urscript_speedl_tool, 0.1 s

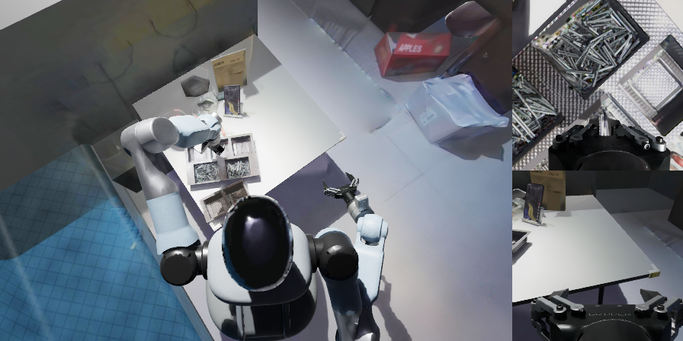R 316 1130 330, -24 56 80, 95 -4 32, 104. L -202 1267 485, 0 100 0, -81 0 58, 15. Camera 1281, -1 95 30, 100 1 0

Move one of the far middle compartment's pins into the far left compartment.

speedl(in_tool([0.000, 0.000, 0.000, 0.00, 0.00, 0.00]), a=5) # right
rq_move(0) # right
speedl(in_tool([0.002, -0.006, 0.001, 0.00, 0.00, 0.00]), a=5) # left
rq_move(255) # left
